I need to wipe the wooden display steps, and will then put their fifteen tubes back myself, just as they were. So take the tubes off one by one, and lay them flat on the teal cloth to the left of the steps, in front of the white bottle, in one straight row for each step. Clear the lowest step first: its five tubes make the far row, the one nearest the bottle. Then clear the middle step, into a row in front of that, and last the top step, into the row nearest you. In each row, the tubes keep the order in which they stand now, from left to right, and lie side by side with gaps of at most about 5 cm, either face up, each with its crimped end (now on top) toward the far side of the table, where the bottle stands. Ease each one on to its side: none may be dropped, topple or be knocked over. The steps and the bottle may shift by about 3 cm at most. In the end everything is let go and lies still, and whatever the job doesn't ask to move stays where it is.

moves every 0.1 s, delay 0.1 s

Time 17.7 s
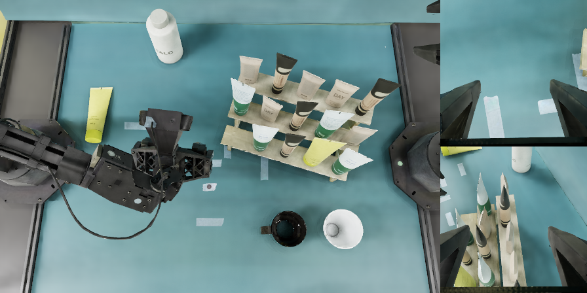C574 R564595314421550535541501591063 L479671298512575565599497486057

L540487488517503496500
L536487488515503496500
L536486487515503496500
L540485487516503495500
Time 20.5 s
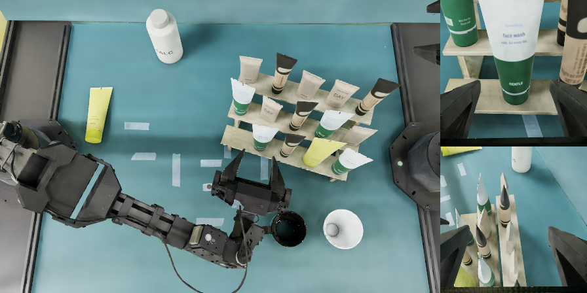C574 R564595314421550535541501591063 L518669291524524594597502475057

L500497500
hold
hold
hold
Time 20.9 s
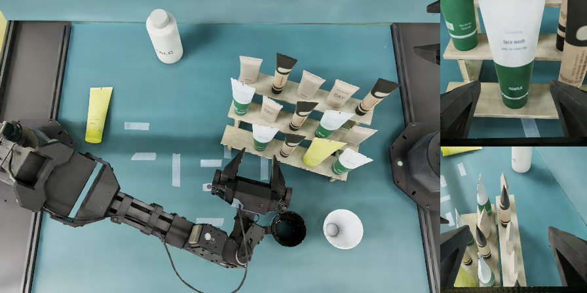C574 R564595314421550535541501591063 L518668292524524594597501475057

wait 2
L501505508500501500500
L501509516500503500500
L501511518500503501500
L502508518
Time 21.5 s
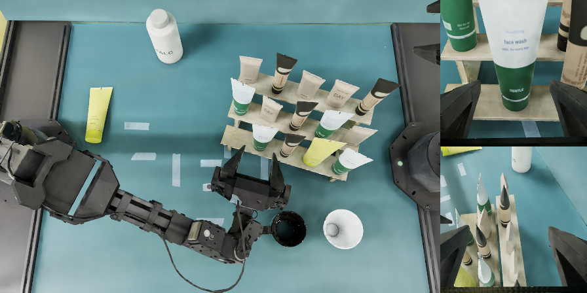C574 R564595314421550535541501591063 L518669294526523594596501473057

L503506514
L503506511
L502505508
L502506508
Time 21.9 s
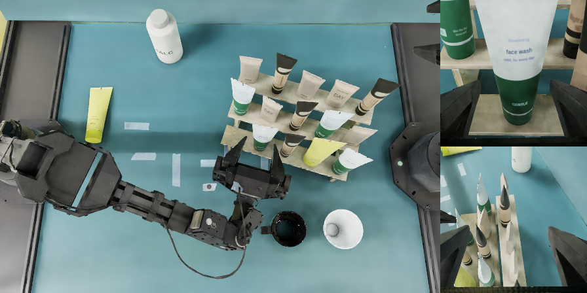C574 R564595314421550535541501591063 L519671299527524594596501473057

L503506508
L504506509
L503507509
L502507505
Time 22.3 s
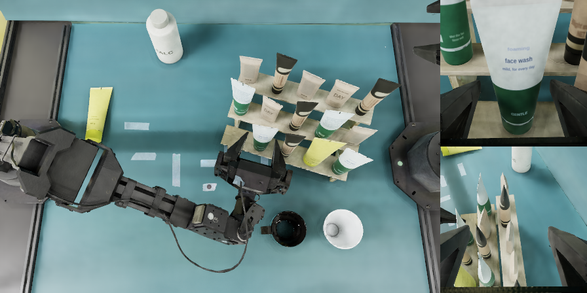C574 R564595314421550535541501591063 L520671301527524593596500473057

L501507502
L501507501
L501507501
L500507500
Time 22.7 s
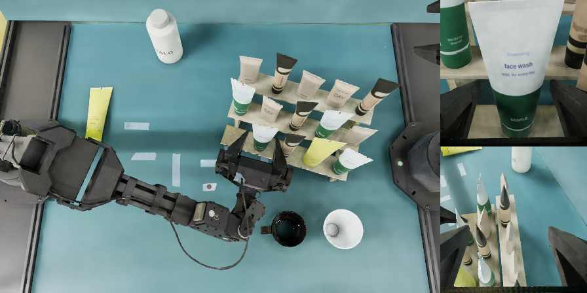C574 R564595314421550535541501591063 L520671302527524593596500472057

L500505501
L500502500
hold
hold
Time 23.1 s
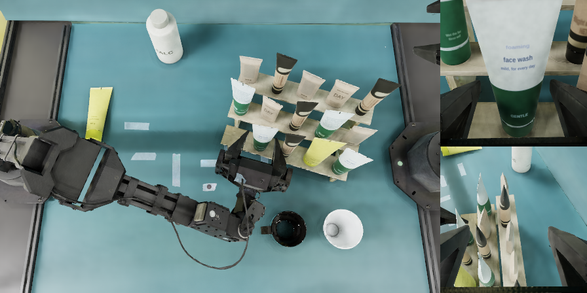C574 R564595314421550535541501591063 L520672302527524593596501472057

hold
hold
L501499500500500499468
L501499500500500499468
L501500500500500500480
